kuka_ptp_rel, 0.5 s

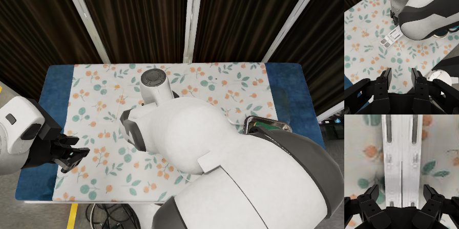R joints 42 29 -13 -121 12 150 63, 505 21 27, 0 0 -100, -100 -3 0, 78. L joints -3 -60 4 -164 -15 120 1, 317 199 342, 28 -30 -91, -66 -75 4, 35. Camera 173 -35 845, 41 1 -91, 0 -100 -1

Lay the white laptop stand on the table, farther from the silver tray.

R: PTP_REL {A1 1.25, A2 -8.95, A3 -1.94, A4 -0.56, A5 -4.17, A6 -8.11, A7 2.80}
R: GRIP(77.8)
